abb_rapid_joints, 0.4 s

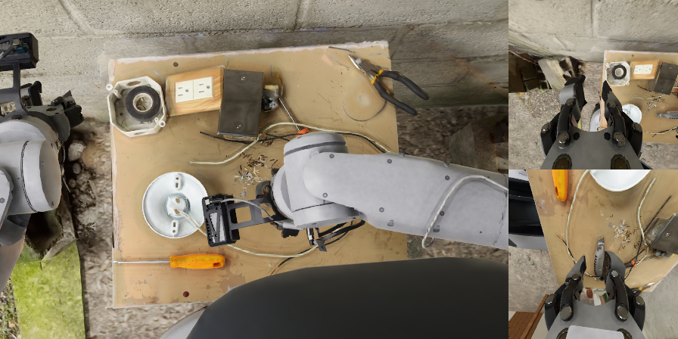R joints -29 -65 2 -100 -39 -20 73, 288 2 89, -3 19 -98, 99 14 0, 30. L joints 80 -50 -75 -116 55 31 -66, 440 307 185, 58 5 -82, 9 -100 0, 27. Camera 192 38 1065, 16 -1 -99, -4 -100 0
T_ROB_R: MoveAbsJ [-29.0,-64.7,1.7,-99.8,-39.3,-19.6,72.6], vmax, fine, tool0;
T_ROB_R: g_MoveTo 30.0;
T_ROB_L: MoveAbsJ [80.3,-49.6,-75.2,-115.6,54.6,31.5,-66.3], vmax, fine, tool0;
T_ROB_L: g_MoveTo 27.5;

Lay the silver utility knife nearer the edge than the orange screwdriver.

T_ROB_R: MoveAbsJ [-26.7,-62.4,-0.4,-98.0,-38.9,-22.1,71.0], vmax, fine, tool0;
T_ROB_R: g_MoveTo 30.5;
T_ROB_L: g_MoveTo 26.9;
